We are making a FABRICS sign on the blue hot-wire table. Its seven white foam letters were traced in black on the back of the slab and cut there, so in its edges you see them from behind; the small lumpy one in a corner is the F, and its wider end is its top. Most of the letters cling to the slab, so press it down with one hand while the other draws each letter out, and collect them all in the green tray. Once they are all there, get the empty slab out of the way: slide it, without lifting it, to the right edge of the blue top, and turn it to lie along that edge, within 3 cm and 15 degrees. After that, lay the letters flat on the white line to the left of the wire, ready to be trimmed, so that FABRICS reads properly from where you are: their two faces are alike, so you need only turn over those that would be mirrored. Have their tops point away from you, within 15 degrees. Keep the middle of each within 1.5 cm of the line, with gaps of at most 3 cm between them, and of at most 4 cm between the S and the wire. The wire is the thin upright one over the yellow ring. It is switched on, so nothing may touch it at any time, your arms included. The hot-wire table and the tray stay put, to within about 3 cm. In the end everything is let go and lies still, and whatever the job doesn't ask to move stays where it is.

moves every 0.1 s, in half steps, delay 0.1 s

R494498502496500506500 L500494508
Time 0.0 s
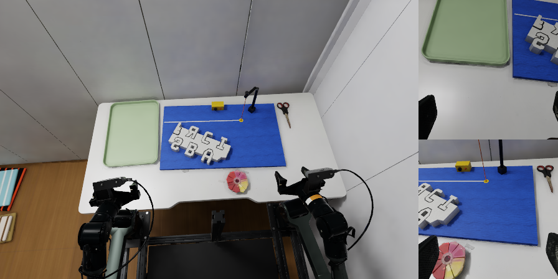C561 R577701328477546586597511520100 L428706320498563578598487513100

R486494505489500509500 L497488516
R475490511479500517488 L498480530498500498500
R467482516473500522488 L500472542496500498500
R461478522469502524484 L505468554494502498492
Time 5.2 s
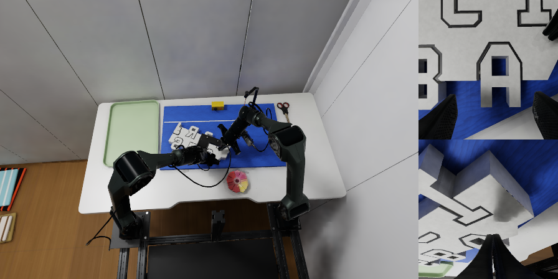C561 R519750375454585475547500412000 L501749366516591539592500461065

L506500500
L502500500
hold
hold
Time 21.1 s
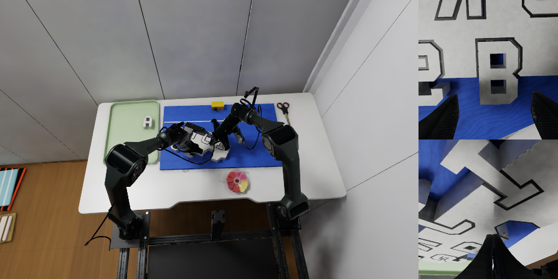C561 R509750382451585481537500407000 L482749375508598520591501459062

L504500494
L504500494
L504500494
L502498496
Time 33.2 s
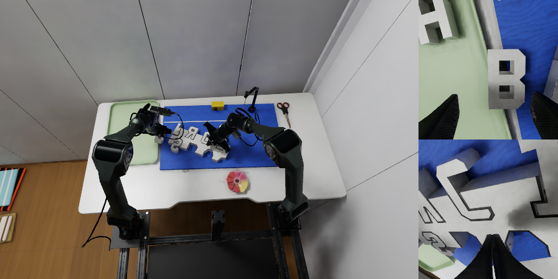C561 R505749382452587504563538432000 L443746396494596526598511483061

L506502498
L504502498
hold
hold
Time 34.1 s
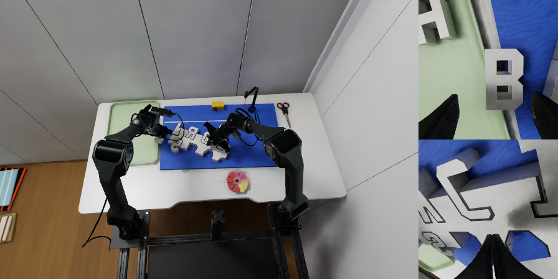C561 R505749382452587504563538432000 L443747396494596527598511483061

L502564500
L500562498
L500550498
L500530500
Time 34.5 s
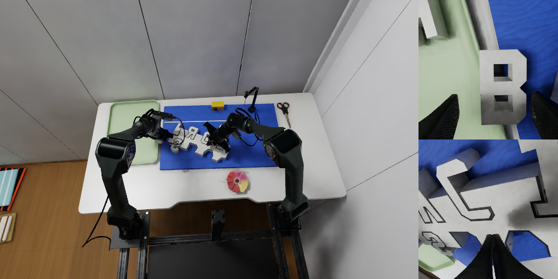C561 R505749382452587504563538432000 L444755396494596528598512482061

L500518500
L500512498498500502492
L500512498498500502492
L498512496498500502495
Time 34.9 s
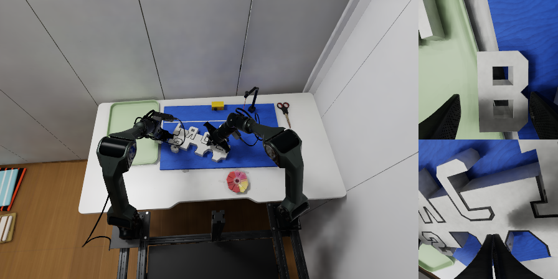C561 R505749382452587504563538432000 L444756396493596529598512482055

L498508498
L500504498
hold
L500502500498500500483
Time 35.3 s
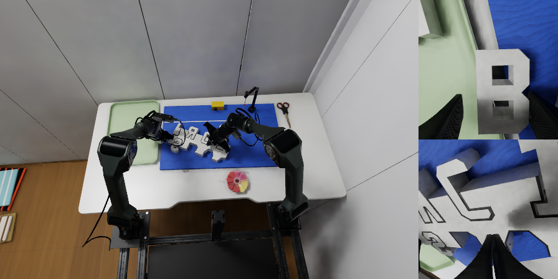C561 R505749382452587504563538432000 L444757396493596528598512482054

L500502500498500500483
L500498500500500500473
L498494500500500500478
L498470500500500500479
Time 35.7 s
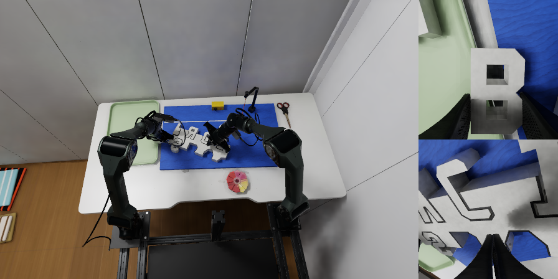C561 R505749382452587504563538432000 L444758396493596528598512482040

L500446498500500500479
L498432498
L502424502
L504446504
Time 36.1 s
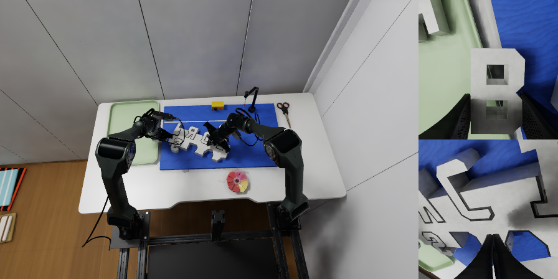C561 R505749382452587504563538432000 L443751395492596527597513481040

L504466502
L502480500
L504484500
L504484502
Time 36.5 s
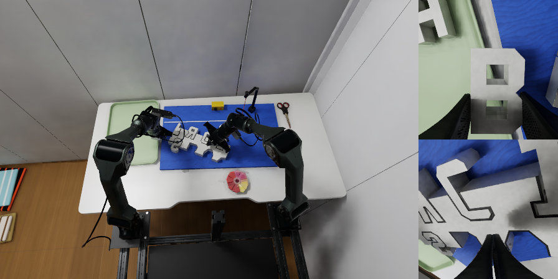C561 R505749382452587504563538432000 L443749395492596527597513481040

L504484502
L502486502
L502490502
L502496502
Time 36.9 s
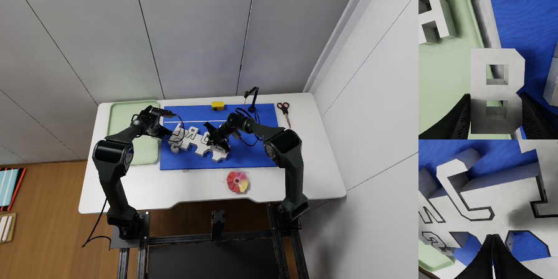C561 R505749382452587504563538432000 L443747395493596528598513482040

hold
hold
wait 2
R498500500508494498500 L486498507500498498490
R498500500514490499500 L471494514500496498490
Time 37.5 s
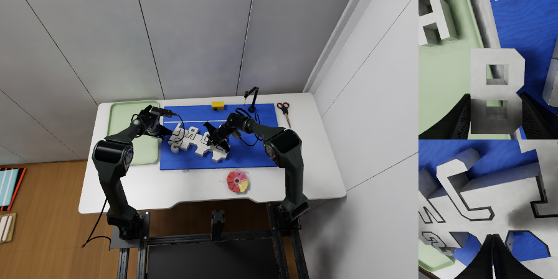C561 R505749382452588504563538432000 L444746396493596528598512482040

R496500504524482497500 L446492525500492496490
R494500506532478498500 L426494534500488496490
R494500506526482498500 L436500526498490496490
R494498508526482498500 L436506526498490496490
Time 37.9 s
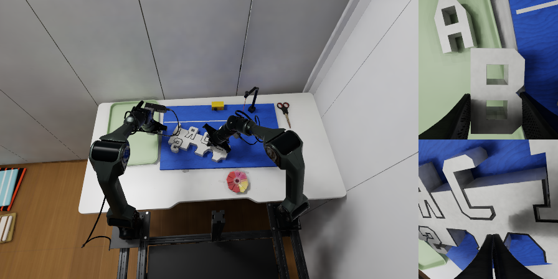C561 R505750381452587511570545445000 L435743401494595530599510487040

R494498508526482496500 L430508528496490496490
R492498508528480496500 L430510530498490496490
R492498508528480496500 L422510531498490496490
R492498508528480496500 L420510533498490496490
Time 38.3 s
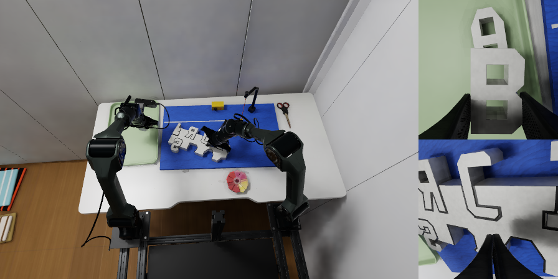C561 R504750382453586517576550458000 L425743406495595530599508492040

R494498508528480496500 L420512533496492496490
R492498508528480496500 L418512533496492496490
R492498508528480494500 L416514533496490496490
R492496508528482496500 L418516531498490496490
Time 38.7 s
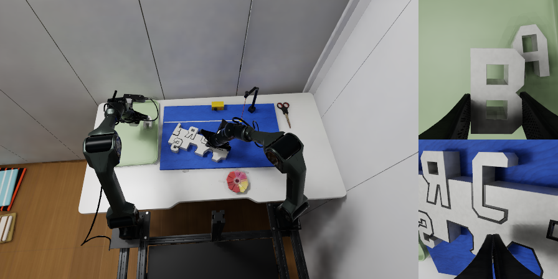C561 R503750382453585523582552475000 L412743413496595530600506496040

R492496508528480494500 L418516531498490496490
R491496510530478494500 L418518533498490494490
R489496509528482494500 L428518528498490494490
R489496509533480492500 L428520528498488494490
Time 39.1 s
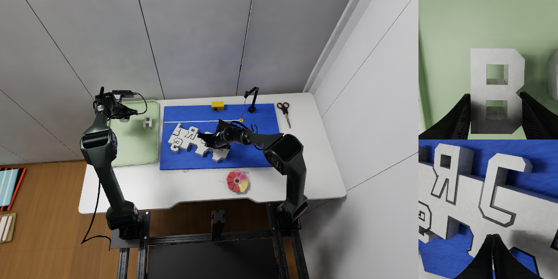C561 R502750382453583530586551493000 L399744419497595530600503501040

R489496509535478490500 L426522528498488494490
R489494509539472488500 L436532524498488494490
R489494509541472486500 L447542517496490494490
R489494509539474486500 L469554508496494496490
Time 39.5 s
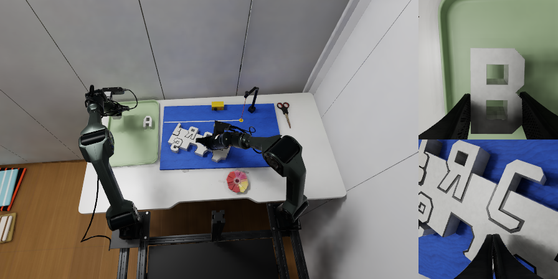C561 R501750382453580537588545514000 L389747424497595530600501508040

R489494509533480490500 L484556501
R491494510527484490500 L492552500
R494494508522486493500 L492542502
R496496508521486491500 L492538500
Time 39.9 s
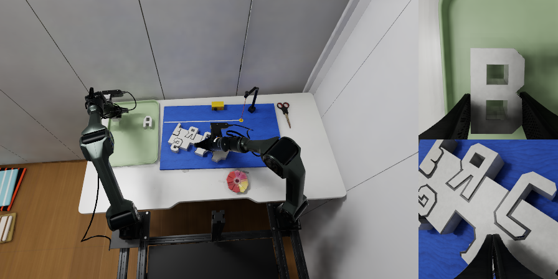C561 R500750382453577544588538529000 L388753425498596529600500508040

R494496508521486491500 L492536498
R494496508523486491500 L492534498
R494498508523488491500 L492534498
R494498508529484488500 L492530498
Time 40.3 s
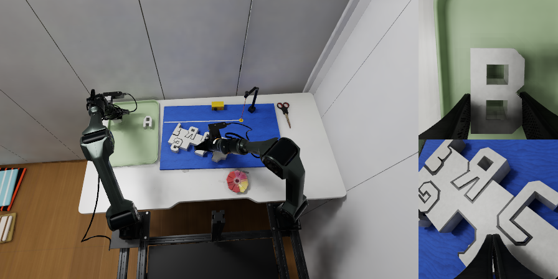C561 R499750383453574547587530540000 L388756425498596529600500508040

R492500508533480484500 L492528498
R492500508537478480500 L492524498
R494502508539476478500 L492520498
R496504508535480478500 L492518496
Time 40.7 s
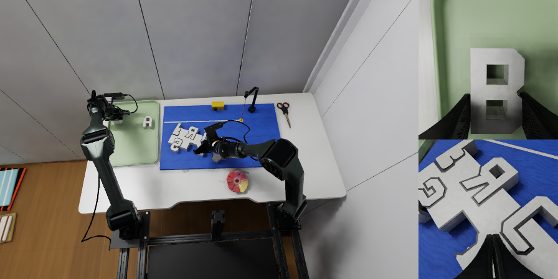C561 R498749383453569554583513555000 L388758425498596529600500508040

R498504508529486480500 L494516498
R498504506519492487500 L492516498500496500517
R502504506508498492500 L492516496500496500517
R502506504 L494514496500498500513
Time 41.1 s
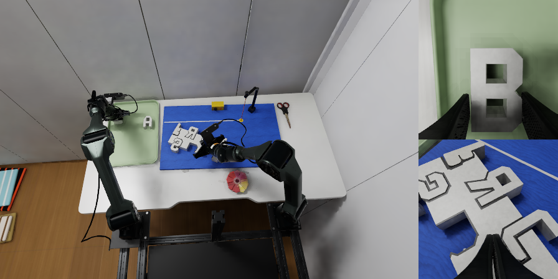C561 R497749383454566559578500562000 L388758425498595530600500508055

R502506504 L496510496
R502506504 L496506498
R500506504
R500504504
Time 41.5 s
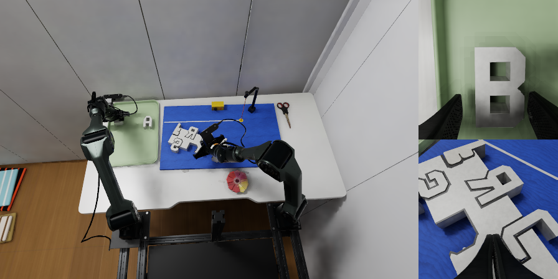C561 R497750383454567559578499562000 L387760424498596529600500509056

R500500504
R498498504
R498498504
hold
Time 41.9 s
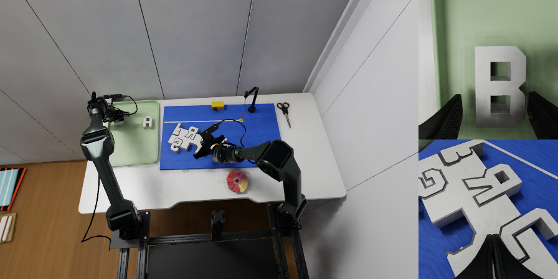C561 R497750383455567559579499561000 L387760424498596529600500509056

R498498502
R498496502
hold
L500482500
L500464500
L504440496
L508418494
L531420482498506500500
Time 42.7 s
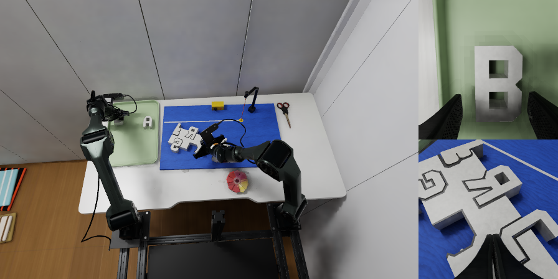C561 R497750383455566559579499562000 L388755424498596529600499509056

L554434469494512502500
L548462473494512502500
L560480468492514502500
L566486460492516502500
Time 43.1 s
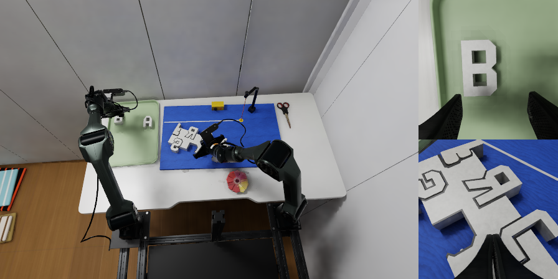C561 R497750383455566559579499562000 L394747421500596528600499505056

L573486456492516504500
L576482460494516504500
L578482463496516506500
L579484459498516506500
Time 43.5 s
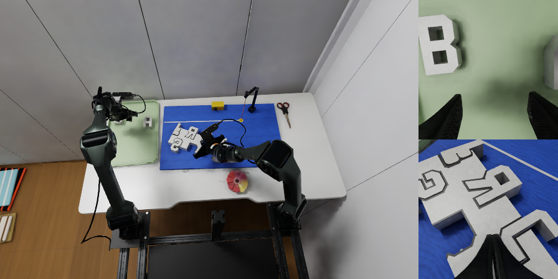C561 R497750383455566559579499562000 L406746414502597522600498496056

L556488471500512504500
L556488471498510504500
L562490468498510504500
L574490460496512504500
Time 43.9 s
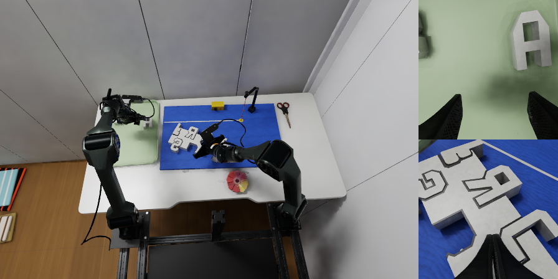C561 R497750383455566559579499562000 L416745408503598520600499490056

L560490469498510504500
L558492469498510504500
L562492466498512504500
L575494458498514504500
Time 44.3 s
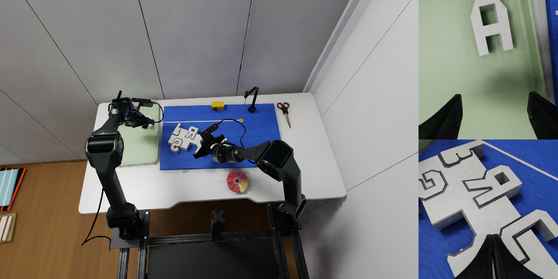C561 R497750383455566559579499562000 L427744403503598518599499485056

L558494469498512502500
L558496469498510502500
L562498466498510504500
L573500458498512504500
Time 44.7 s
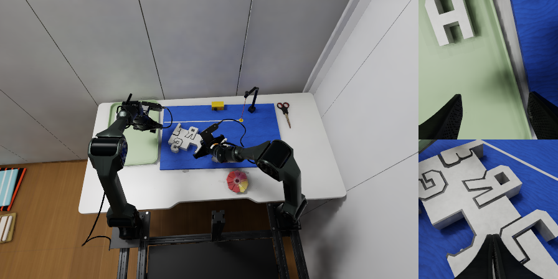C561 R497750383455566559579499562000 L437745397504599515598499479056

L558498467498512504500
L556500467498512504500
L562500466498512504500
L568502460496514504500
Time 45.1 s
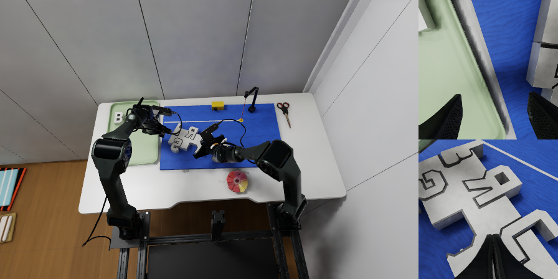C561 R497750383455566559579499562000 L448745392504599512596499473056

L550500471498510502500
L542502474498510502500
L538504474498510502500
L537504476498510504500
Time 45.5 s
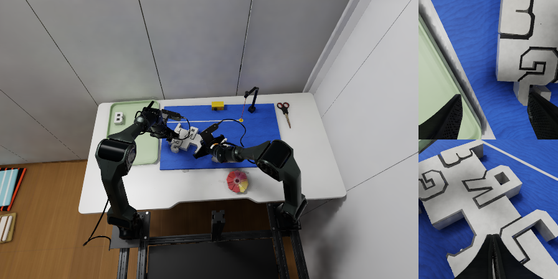C561 R497750383455566559579499562000 L456747387505599510594499467056

L533502478498510504500
L527502482500508504500
L515502487500506504500
L511504487
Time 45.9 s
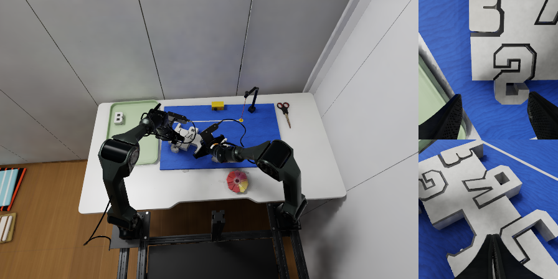C561 R497750383455566559579499562000 L461747385505600509593499464056

L511504489500504502500
L513504489498506502500
L515506489498508502500
L515506489498508504500
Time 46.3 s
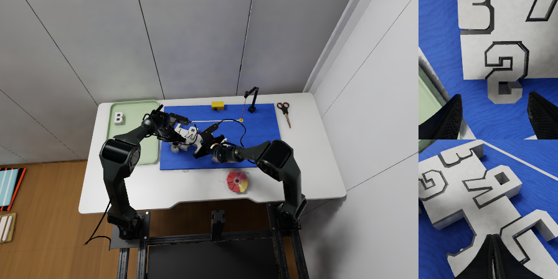C561 R497750383455567559579499562000 L463748384505600508593499462056

L513506489498506504500
L509506490498506504500
L502504492
L500504494
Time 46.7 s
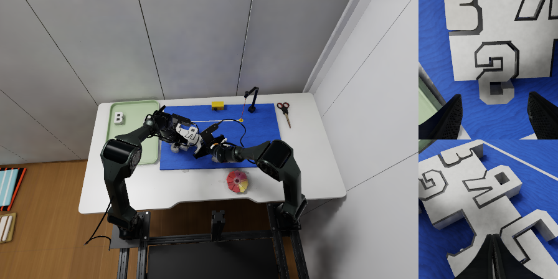C561 R497750383455567559579499562000 L465748383505600508592499461056

L500504494
L500504494
L500504494
L498504496
L498502496
L498502496
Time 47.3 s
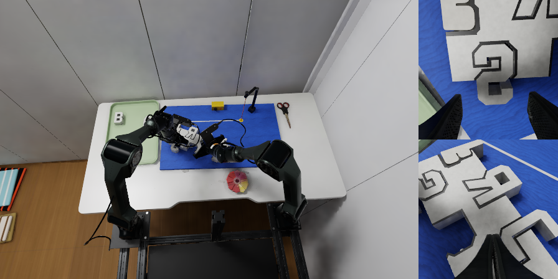C561 R497750383455567559579499562000 L465748383504600508591499459056

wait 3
R500510500 L498510496500498500500
R502518502 L497520490500496500500
R504532500500498502500 L497538488
R508546500498498500500 L498552492502496500500
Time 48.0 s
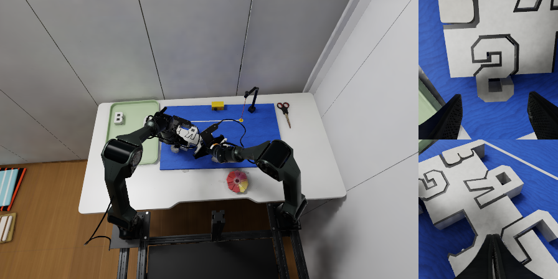C561 R496751383453566559578500562000 L464751380503600506592500460056

R516554493494498496500 L500554500
R525556485490500491500 L502550504
R529556480489500489500 L502532506
R534560474485500487500 L502518506
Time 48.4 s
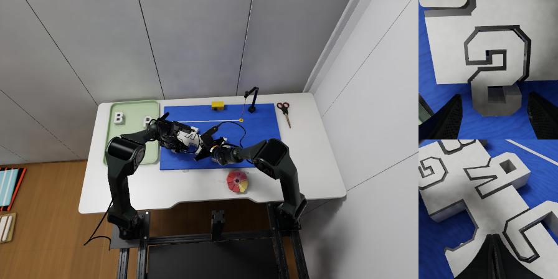C561 R497755382453567557577500563000 L464759380502600506592500461056

R538574466481500483500 L502508506
R542584460477500481500 L502504506
R545584459477500481500 L502502506
R547590455475500480500 L502500504502498498495
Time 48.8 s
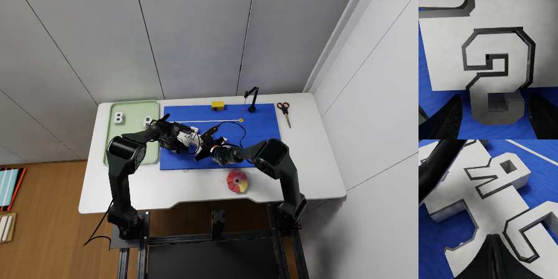C561 R497755382453567557577500564000 L464760380503600507592500461056

R551596451473500478500 L502500504502498498495
R551600451471502478500 L502500504
R553604447471500476500
R553604447469500476500
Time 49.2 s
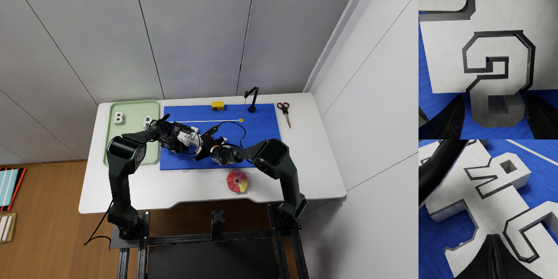C561 R497755382453567557577500564000 L464760380503600508592500461052

R555608445469500476500 L500500500500500500481
R558612441467500474500 L498500500500500500481
R560616439466500472500 L498500500500500500490
R560616439466500472500 L498500500500500500495
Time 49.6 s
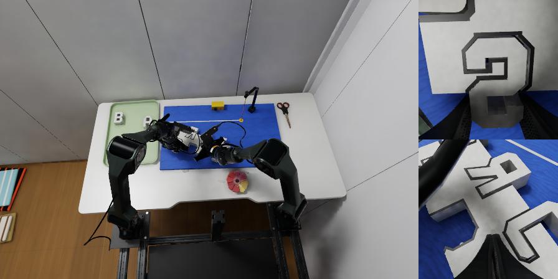C561 R497755382453567557577500564000 L464760380503600508592500461038

R560618437465500474500 L498500500500500500495
R560618437465502474500 L498500500500500500481
R560616439465502474500 L500500500500500500481
R560616437465500474500 L500500500500500500481
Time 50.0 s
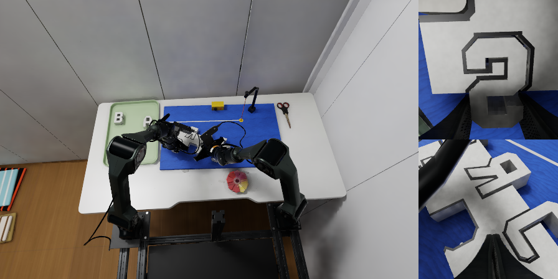C561 R497755382453567557577500564000 L464760380503600508592500461038

R560616437465500474500
R560616437465500474500
R560616437465500474500
R560618437465500474500
R560616439465500474500
R560616437466500472500
R560616437466500472500
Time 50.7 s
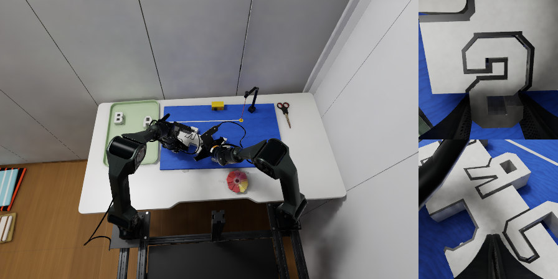C561 R497755382453567557577500564000 L464760380503600508592500461038

R560616437466500472500
R560616437465500474500
R560616437465500474500
R500500500500500500500
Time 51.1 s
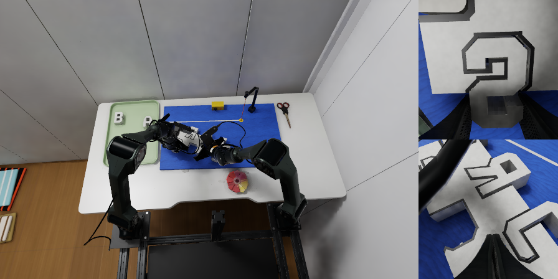C561 R497755382453567557577499564000 L464760380503600508592500461038

hold
R506516492
R509520490494500496500
R515534481490500493500
R522548473485500489500
R528562464481498485500
R535572458477498483500
R537578454475498482500
R541584448473498480500
R541584448473498480500
R543590446471498478500
R545594445471498478500
R546598441469498478500
R548600439467498476500
R550604437467498476500
R552608433465498476500
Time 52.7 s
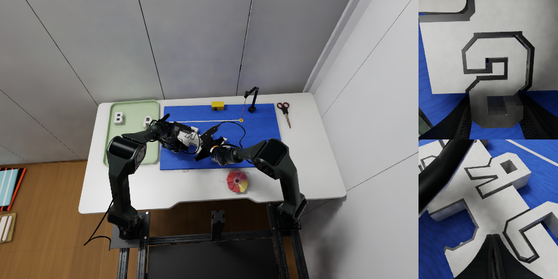C561 R497755382453567557577499564000 L464760380503600508592500461038

R552608435465498476500
R552606435465498476500
R552606435465498474500
R552606435465498474500
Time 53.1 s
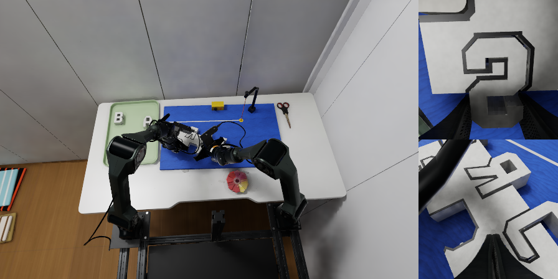C561 R497755382453567557577499564000 L464760380503600508592500461038

R550606435467496474500
R550606435465498476500
R552606435465498476500
R552606435465498476500
R552610437465498476500
R554612439467498474500
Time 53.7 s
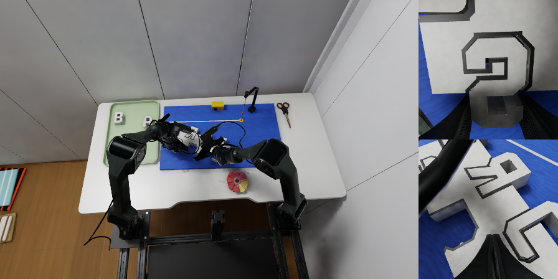C561 R497755382453567557577499564000 L464760380503600508592500461038

R554612439467498474500
R552610439467498474500
R552610439467498474500
R552610439467498474500
